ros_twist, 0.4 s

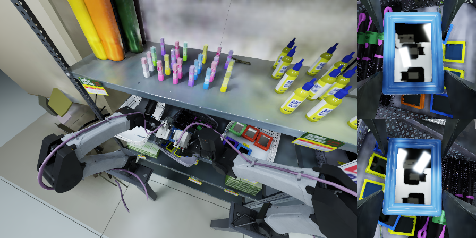R 191 90 132, 32 86 -41, 86 -8 50, 73. L 200 152 130, 16 -84 -52, -88 11 -46, 74. Camera -120 1 700, 58 22 -79, 35 -94 0

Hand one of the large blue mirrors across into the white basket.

right_twist: {linear: {x: 0.002, y: -0.002, z: 0.000}, angular: {x: 0.00, y: 0.00, z: -0.01}}
right_gripper: {position: 0.032}
left_twist: {linear: {x: 0.000, y: 0.000, z: 0.000}, angular: {x: -0.01, y: -0.01, z: -0.01}}
left_gripper: {position: 0.087}
